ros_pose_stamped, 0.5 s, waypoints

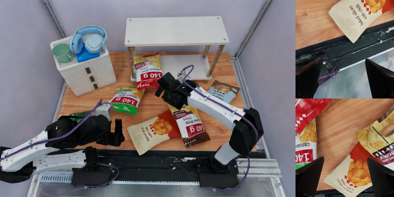R 293 -62 174, 58 2 -81, -40 -86 -31, 83. L 78 172 224, 48 -39 -78, -24 -92 31, 83. Camera -166 13 953, 51 2 -86, 2 -100 -2
right_pose: {position: {x: 0.2927, y: -0.0624, z: 0.1736}, orientation: {x: -0.920, y: 0.247, z: -0.291, w: 0.090}}
right_gripper: {position: 0.0832}
left_pose: {position: {x: 0.0777, y: 0.1724, z: 0.2238}, orientation: {x: 0.941, y: -0.074, z: 0.270, w: 0.188}}
left_gripper: {position: 0.0832}

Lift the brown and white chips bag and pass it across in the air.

right_pose: {position: {x: 0.3359, y: 0.0118, z: 0.1113}, orientation: {x: -0.900, y: 0.368, z: -0.230, w: 0.024}}
left_pose: {position: {x: 0.0379, y: 0.0492, z: 0.1645}, orientation: {x: 0.922, y: -0.270, z: 0.222, w: 0.168}}
